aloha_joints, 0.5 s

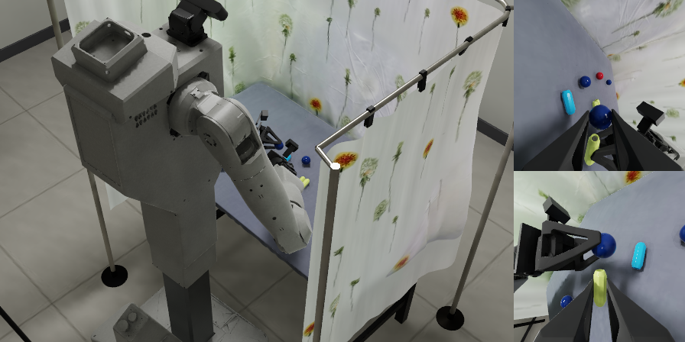R joints -10 -26 51 79 -66 -11 7, 500 38 69, 52 72 -45, 37 -67 -65, 19. L joints 9 22 -30 -66 68 35 33, 554 51 91, 39 -88 -28, -18 -37 91, 33. Torso joints -127. Base. Head 0 57. Camera -998 -1181 1989, 53 45 -72, 65 -76 0
[0.158, 0.377, -0.522, -1.143, 1.194, 0.609, 0.571, 0.37, -0.168, -0.456, 0.889, 1.371, -1.151, -0.187, 0.123, 0.21, -0.127, 0.000, 0.000, 0.000, 0.000, 0.993]

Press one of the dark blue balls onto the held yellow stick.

[0.158, 0.379, -0.522, -1.143, 1.194, 0.606, 0.568, 0.20, -0.180, -0.456, 0.883, 1.364, -1.156, -0.197, 0.123, 0.03, -0.127, 0.000, 0.000, 0.000, 0.000, 0.993]
